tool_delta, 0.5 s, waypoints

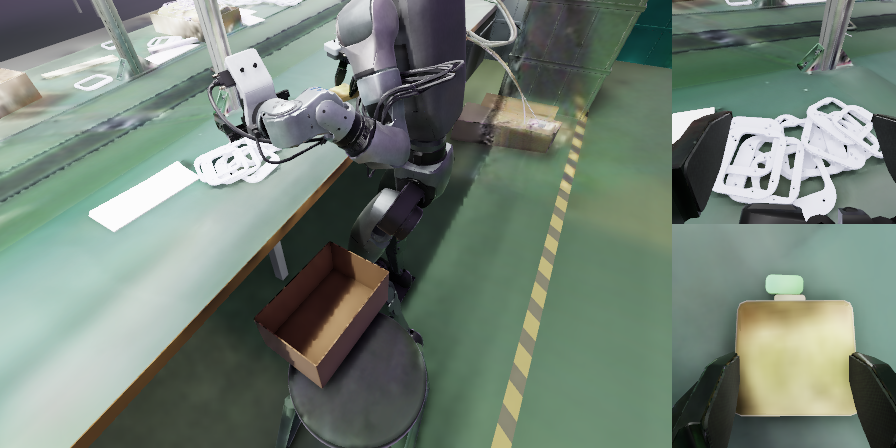R 7 409 867, -36 90 -25, -56 1 83, 54. L -171 283 539, -56 26 79, 81 -4 59, 82. Camera 424, -3 73 68, 100 4 0

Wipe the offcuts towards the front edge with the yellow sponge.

R540512517518499461459 L500500500
